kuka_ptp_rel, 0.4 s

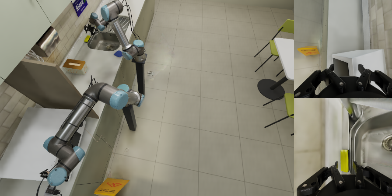R joints 59 -59 103 -162 -73 -118, 714 -497 82, 53 1 -85, -85 -1 -53, 58. L joints 164 -59 67 -114 -118 158, 209 1043 278, 51 10 -85, 86 0 52, 88. Camera -353 928 1293, 10 -47 -87, -98 -21 0

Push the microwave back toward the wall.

R: GRIP(58.2)
L: PTP_REL {A1 1.14, A2 -0.68, A3 0.65, A4 0.62, A5 -0.29, A6 1.25}
